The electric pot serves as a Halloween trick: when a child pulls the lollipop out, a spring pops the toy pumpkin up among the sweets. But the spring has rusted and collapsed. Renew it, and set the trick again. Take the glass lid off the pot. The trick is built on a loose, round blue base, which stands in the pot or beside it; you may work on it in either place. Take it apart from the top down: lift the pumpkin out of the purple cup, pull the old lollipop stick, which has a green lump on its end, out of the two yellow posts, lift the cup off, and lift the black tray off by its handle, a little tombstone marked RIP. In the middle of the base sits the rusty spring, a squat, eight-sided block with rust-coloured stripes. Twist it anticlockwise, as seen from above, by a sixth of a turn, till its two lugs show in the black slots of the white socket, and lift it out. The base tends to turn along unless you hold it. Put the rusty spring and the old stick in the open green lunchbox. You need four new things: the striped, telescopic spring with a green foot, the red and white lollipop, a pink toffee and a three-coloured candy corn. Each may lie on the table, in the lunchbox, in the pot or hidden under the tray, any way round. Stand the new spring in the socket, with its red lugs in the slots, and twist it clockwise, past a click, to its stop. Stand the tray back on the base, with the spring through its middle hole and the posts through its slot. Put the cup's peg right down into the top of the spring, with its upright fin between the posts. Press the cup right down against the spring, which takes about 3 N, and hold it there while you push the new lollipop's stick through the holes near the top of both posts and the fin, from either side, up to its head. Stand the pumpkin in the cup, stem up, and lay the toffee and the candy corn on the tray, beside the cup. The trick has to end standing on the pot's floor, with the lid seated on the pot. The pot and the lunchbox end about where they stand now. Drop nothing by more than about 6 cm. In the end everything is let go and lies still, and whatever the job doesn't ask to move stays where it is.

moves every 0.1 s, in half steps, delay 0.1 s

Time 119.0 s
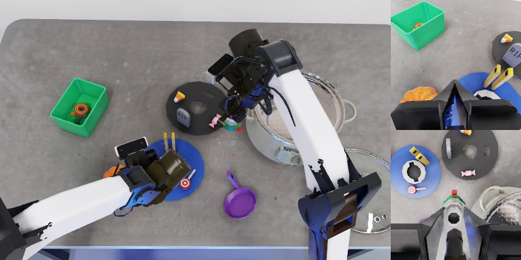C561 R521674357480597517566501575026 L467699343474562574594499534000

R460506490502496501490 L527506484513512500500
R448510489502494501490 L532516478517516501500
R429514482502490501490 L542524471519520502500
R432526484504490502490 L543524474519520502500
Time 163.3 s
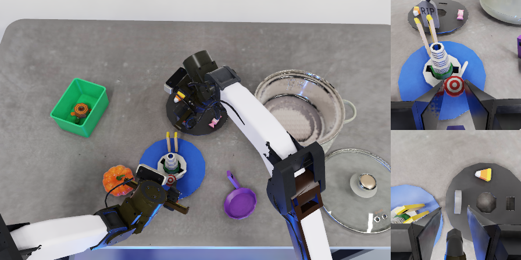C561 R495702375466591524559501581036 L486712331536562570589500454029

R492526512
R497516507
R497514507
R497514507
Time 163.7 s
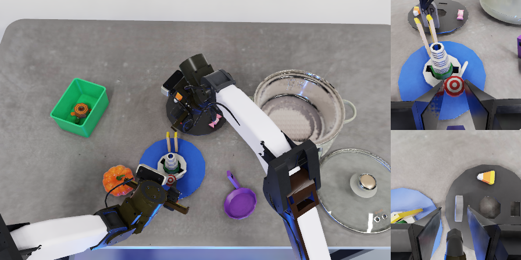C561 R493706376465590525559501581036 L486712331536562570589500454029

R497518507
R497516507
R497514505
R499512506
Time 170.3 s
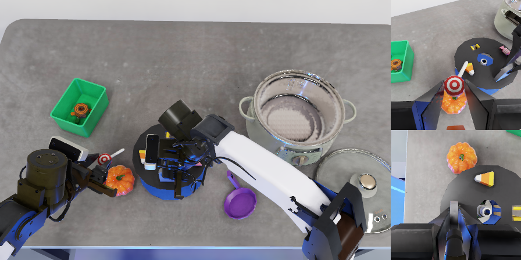C561 R484692328457590501502499600010 L451677330536562570589500455029

R499516502
R499516502
R499512502
R499514502
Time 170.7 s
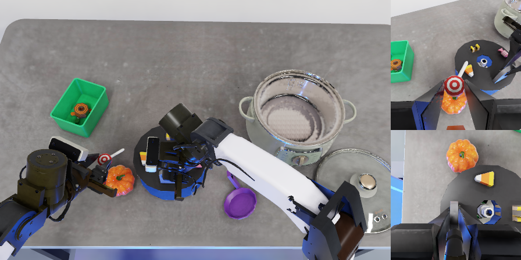C561 R484695328457590502502499600010 L451677330536562570589500455029

R499516502
R500518500
R500518500
R499516502
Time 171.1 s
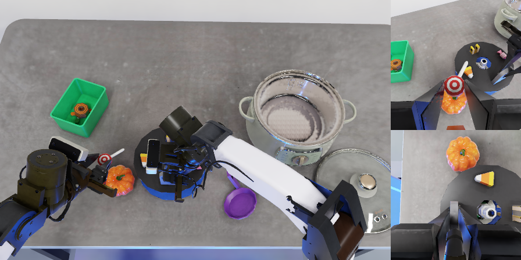C561 R484697328457590502502499600010 L451677330536562570589500455029

R499516502
R499518502
R502520501
R499522502
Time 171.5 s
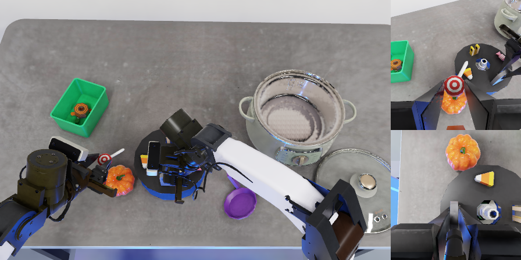C561 R484700328457590502502499600010 L451677330536562570589500455029

R499518502
R499518502
R500520500
R500522500
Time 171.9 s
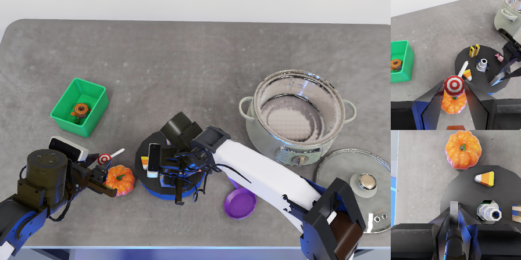C561 R484702328457590502502499600010 L451677330536562570589500455029

R499522502
R499518502
R499518502
R500518500
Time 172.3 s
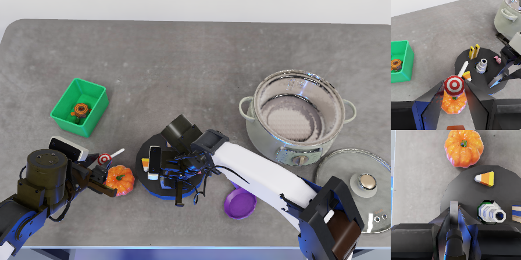C561 R484705328457590502502499600010 L451677330536562570589500455029

R500520500
R500522500
R499520502
R499512502
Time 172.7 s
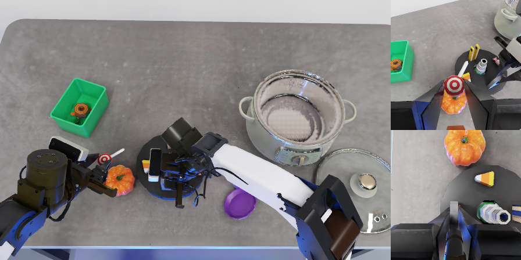C561 R484708328457590502502499600010 L451677330536562570589500455029

R501506503
R502506501
R500506500
R500506500
R501504498
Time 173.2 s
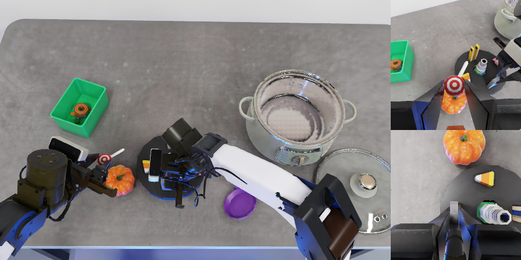C561 R484709328457590502503499600010 L451677330536562570589500455029

hold
hold
R500502500500502500526
R500502500500502500526
R501502498500502500519
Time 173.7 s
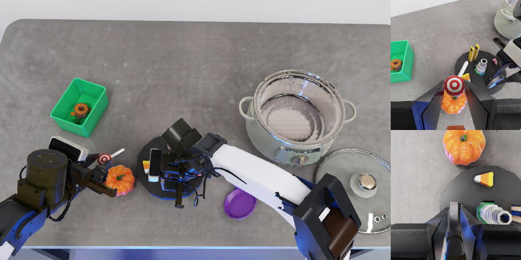C561 R483709328457590502503499600024 L451677330536562570589500455029

hold
hold
hold
hold
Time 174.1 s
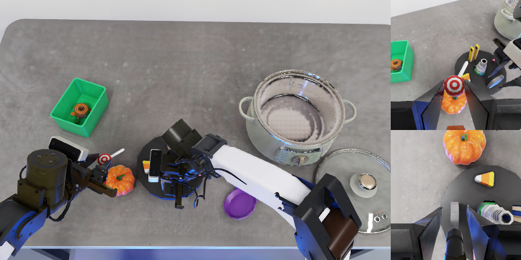C561 R484709328457590502503499600035 L451677330536562570589500455029

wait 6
R509478500 L508514521507510503490
R521458499 L515528540515522509490
R529444498 L520534551520528514490
R535446496 L524528553523530513490
R553466491 L524524553522528510490
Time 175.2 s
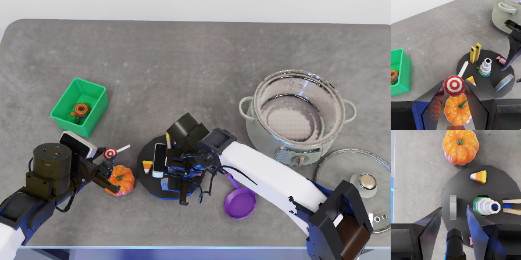C561 R487701328457590504505498600035 L453683337541559570583509444029

R569484488 L523526550523526508490
R565494488 L518522542519522507490
R563496487 L517520539517520506490
R568496486 L517520539518522504490
